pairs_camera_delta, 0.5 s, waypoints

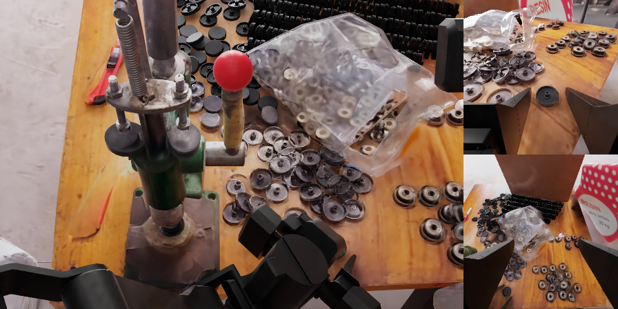R 271 -105 558, -3 -26 96, 100 -2 3, 86. L 132 121 730, 62 -27 73, 71 60 -38, 46. Camera 686, 0 -56 -83

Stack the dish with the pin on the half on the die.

R: position x=+0 y=+0 z=+0 rotation rx=+0.1 ry=+0.0 rz=+0.0 grip=+1 | L: position x=-1 y=+1 z=+0 rotation rx=+0.0 ry=-0.2 rz=+0.4 grip=-24
